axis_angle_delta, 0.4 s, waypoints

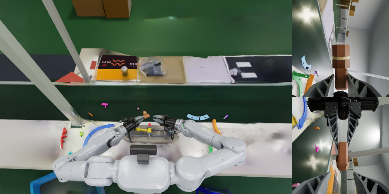R 390 -50 223, 34 94 -9, 20 2 98, 27. L 389 25 222, 62 -77 -11, 20 2 98, 16. Camera -124 -32 1317, 53 4 -85, 3 -100 -2

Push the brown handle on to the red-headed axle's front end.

right position: 0.0 -0.4 0.0; gripper: 2.8
left position: 0.0 0.0 0.1; rotation: 0.79 0.57 0.23 0.8; gripper: 0.0
